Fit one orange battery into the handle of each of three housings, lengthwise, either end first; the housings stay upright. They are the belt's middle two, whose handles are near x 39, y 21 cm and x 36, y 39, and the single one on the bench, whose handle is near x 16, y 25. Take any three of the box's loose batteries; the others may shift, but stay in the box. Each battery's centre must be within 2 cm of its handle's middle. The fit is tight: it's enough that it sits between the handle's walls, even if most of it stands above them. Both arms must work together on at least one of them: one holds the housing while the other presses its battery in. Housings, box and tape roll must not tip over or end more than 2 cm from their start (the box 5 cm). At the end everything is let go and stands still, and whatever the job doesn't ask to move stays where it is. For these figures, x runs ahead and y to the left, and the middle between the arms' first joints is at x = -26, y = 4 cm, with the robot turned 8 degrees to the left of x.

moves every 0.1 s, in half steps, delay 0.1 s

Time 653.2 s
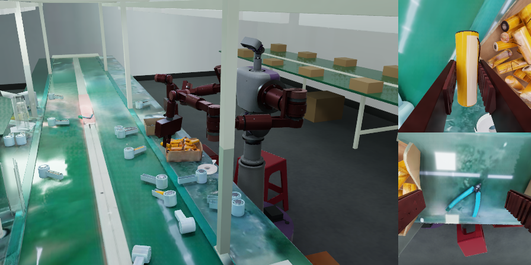C521 R456691782500600503463498593092e476664853 L452695694484598513562500578021e519623614

L461538273501472503490e554530358
L483528347500480500490e542520409
L494512440500492500490e517508466
L500502489
hold
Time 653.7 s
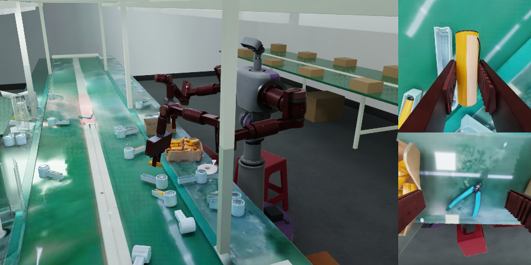C521 R456691782500600503463498593092e476664853 L445701654481598510548501588021e528628589

hold
hold
L493506491
L485510484
L485510484
L487512483
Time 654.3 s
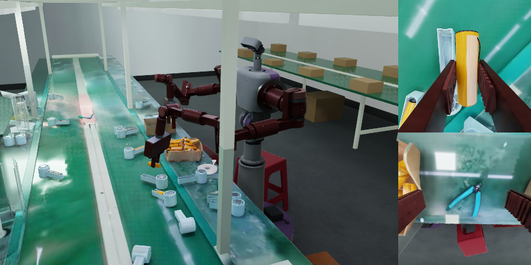C521 R456691782500600503463498593092e476664853 L443702652481598510548500588021e528629589

L485514482
L488512485
L490512488
L490514488
L491514490498502499490
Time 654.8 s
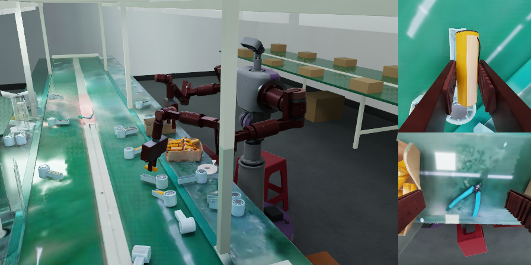C521 R456691782500600503463498593092e476664853 L440705648481598510548500588021e528630589

L494514494
L494514494
L496514494
L497510497
L499510497
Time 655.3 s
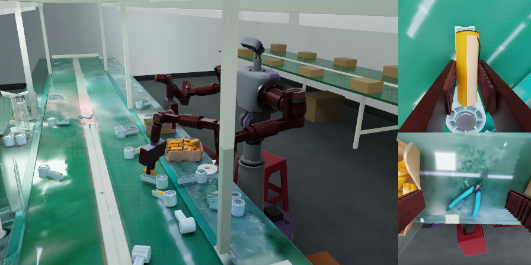C521 R456691782500600503463498593092e476664853 L438709646481598510548501587021e528632590

L500510500
L500510500
L500510500
L500508500
L500506500
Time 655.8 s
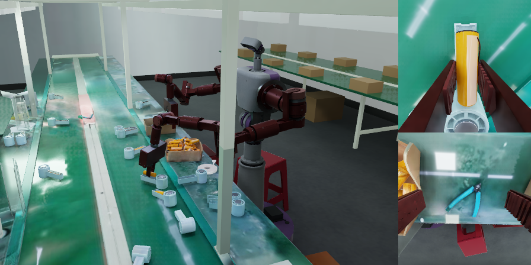C521 R456691782500600503463498593092e476664853 L438712646481598510548500587021e528633590

L500506500
L500506500
L500506500
L500504500
L500502500500500500514
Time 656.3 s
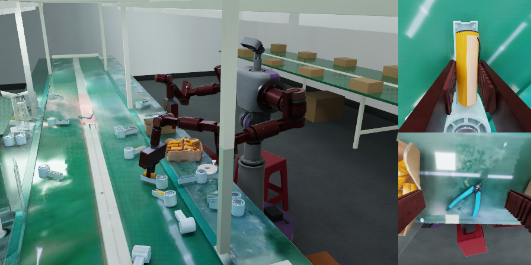C521 R456691782500600503463498593092e476664853 L438713646481598510548500587021e528634590

L500500500500500500508
hold
hold
hold
hold
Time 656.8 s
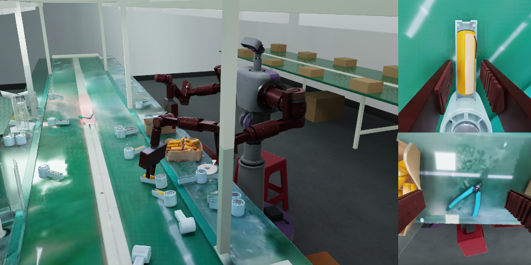C521 R456691782500600503463498593092e476664853 L438713646481598510548500587029e528634590

hold
L500490500
L500478500
L500484500
L500496500
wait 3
L498500499500500500471
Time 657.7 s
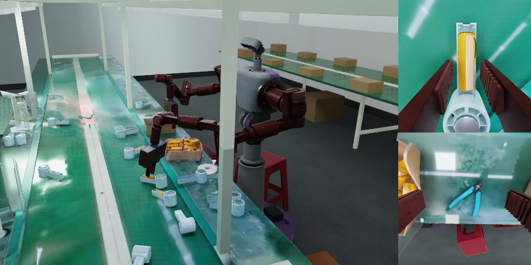C521 R456691782500600503463498593092e476664853 L438711646481598509549501587029e528633590

L500500500500500500471
L502500501500500500494
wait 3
L500498500
hold
L499502502
L499506502
L500506500
L500506500
L500506500
L500506500
L500506500
L500506500
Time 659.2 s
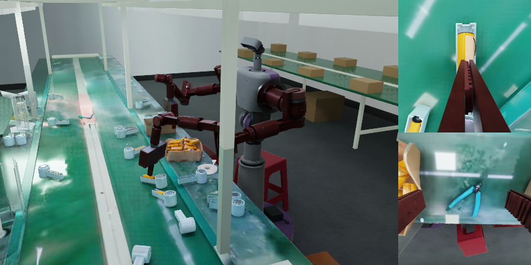C521 R456691782500600503463498593092e476664853 L438712646481598510549501587000e528633590

L500508500
L500508500
L500508500
L500506500
L500506500
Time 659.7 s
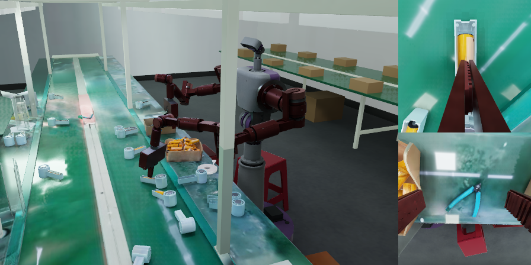C521 R456691782500600503463498593092e476664853 L438714646481598510548501588000e528634591

L500506500
L500506500
L500506500
L500506500
L500506500
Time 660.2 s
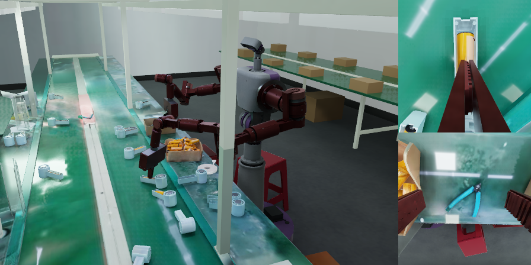C521 R456691782500600503463498593092e476664853 L438715647481598510549501587000e528635591

L500508500
L500500500
L500500500
L501502498
L503498499
hold
L502498501
L502496501
hold
L500482500
L500468500
L498452499
L498440499
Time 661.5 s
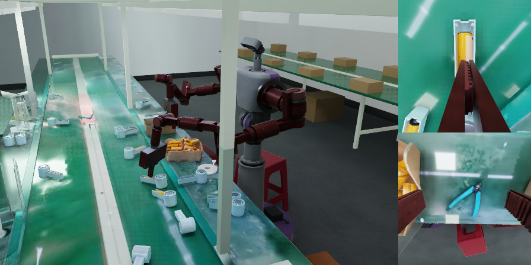C521 R456691782500600503463498593092e476664853 L439712647482598509549501587000e528633590

L528434499500486500540
L558434500499474502540
L565436498499474502540
L564436500500474500538
L563434497499474502523
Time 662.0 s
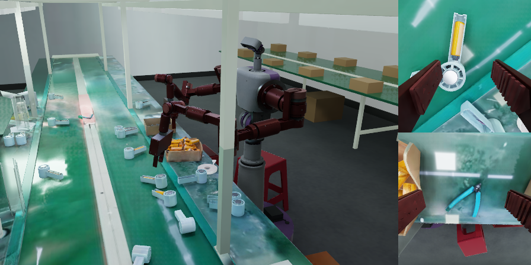C521 R456691782500600503463498593092e476664853 L450695647480598506532500595064e531625582

L564434500499474502500
L536462500500486500500
L507490498
hold
hold
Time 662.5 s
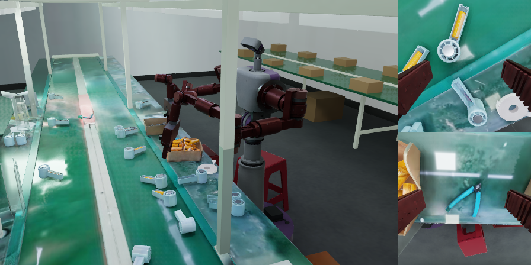C521 R456691782500600503463498593092e476664853 L460684648478598503518501598077e534621577

hold
L506506500e503506497
L526516503499494497500e506518494
L552530504498488495500e510532491
L573540505498484495500e516544486
L587544506497478497500e520556486
L596542505496476499500e523562485
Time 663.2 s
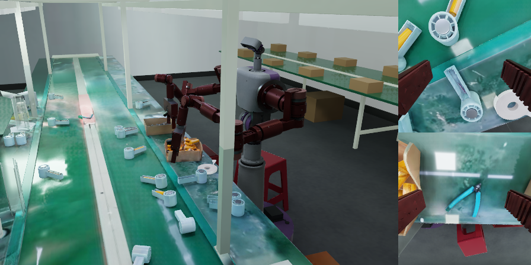C521 R456691782500600503463498593092e476664853 L473691648481598499507502600077e537628575

L600538505498474499500e527564484
L597530501499472502500e531564486
L591522501501474504500e532560488
L579514499502476505500e532554488
L567510497504480506500e529544489
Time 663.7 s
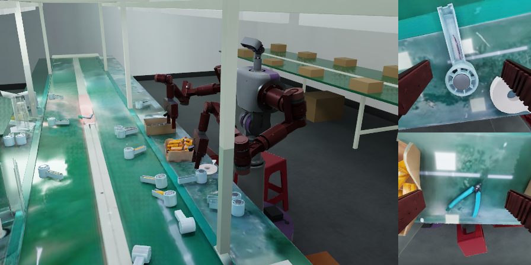C521 R456691782500600503463498593092e476664853 L498699649480598493480503598077e544644572

L550506497502484505500e524534494
L529502498501490503500e511520498
L511500500e504506499
hold
hold
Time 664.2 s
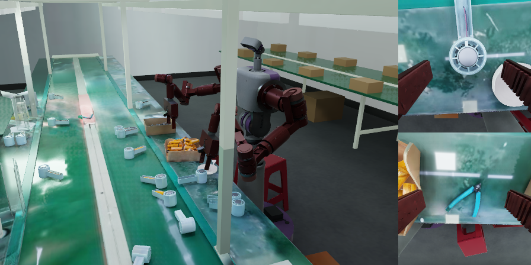C521 R456691782500600503463498593092e476664853 L507700649478597493471501596077e548651570

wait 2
L491528501e506512500
L477582498e520532499
L481592495e524534498
L495546496e513516498
L500510500
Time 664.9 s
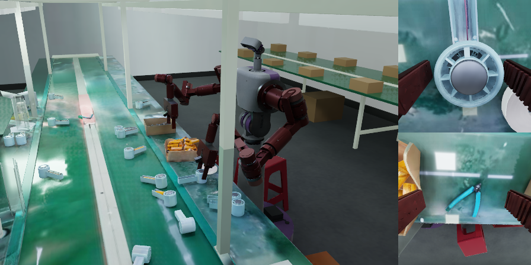C521 R456691782500600503463498593092e476664853 L504714648478597492470501595077e551656570

hold
hold
hold
L500498500500498500460
L500498500500498500460
L500500500500500500460
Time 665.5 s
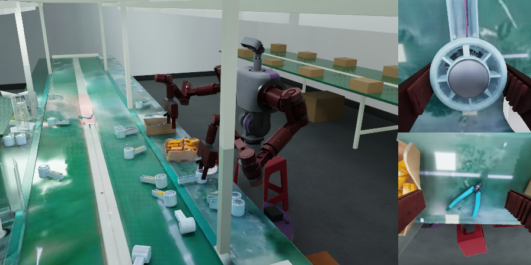C521 R456691782500600503463498593092e476664853 L504714648478597492470501595057e552656570

L500500500500500500460
L500500500500500500460
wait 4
R507502486500496500500e494502487
R529504444500486500500e478508454
R559508402502474501500e460514411
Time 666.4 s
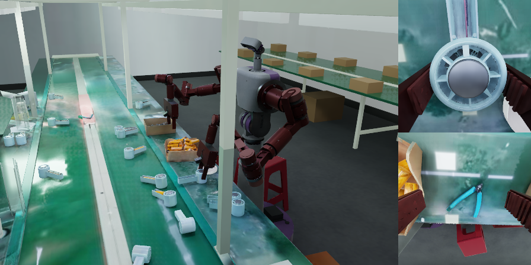C521 R456691781500600502462498592092e475664852 L504714648478597492470501595057e552656570

R584508375504462501500e453514377
R601506369503456503500e456510356
R609502380504456508500e467504352
R605500404504460508500e478496362
R585498431504466508500e488494392
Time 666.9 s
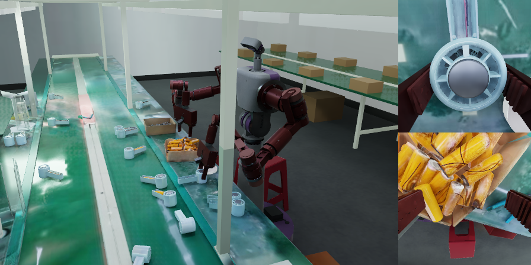C521 R481694747495600504432493573092e465667818 L504714648478597492470501595057e552656570

R552498462502480505500e496494430
R520498486499492502500e500498477
hold
hold
hold
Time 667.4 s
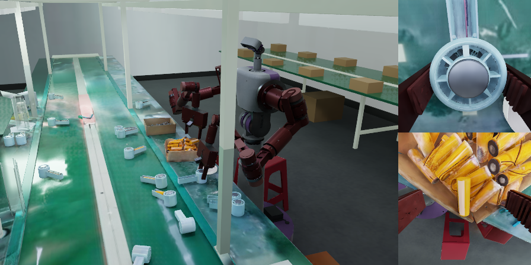C521 R491693740491600505423490563092e463666804 L504714648478597492470501595057e552656570

hold
R500506500499500502460
R501512503499500502460
R501516503497500501460
R501518503497498501473
R501520503499498502491e516524510
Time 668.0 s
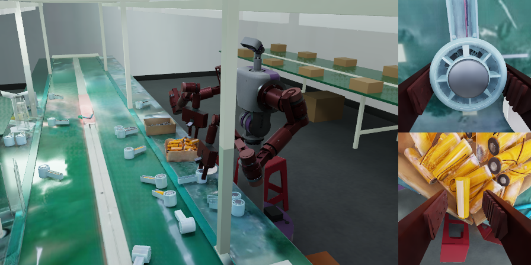C521 R491695741490599504423490563036e464667806 L504714648478597492470501595057e552656570

R499520502e518528509
R499522502
R500524500
R500520500
R499516502
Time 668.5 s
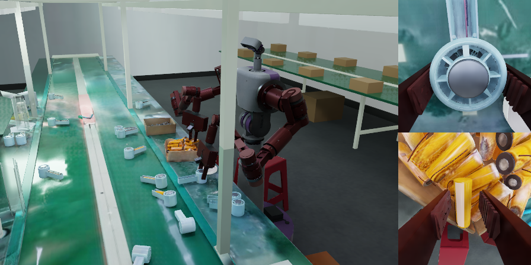C521 R491701741489599503423489562031e467671809 L504714648478597492470501595057e552656570

R499512502e512516507
R500508500e514518503
R501504498498500499470
R500500500498500499470
R500500500500500500480
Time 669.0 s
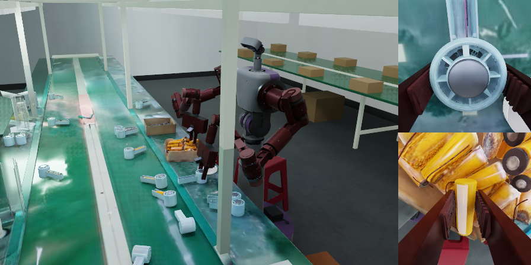C521 R491704741489599503422490562021e468674810 L504714648478597492470501595057e552656570

R500500500500500500480
R500500500500500500480
R498488499
R494476498
R496468499
R498460499
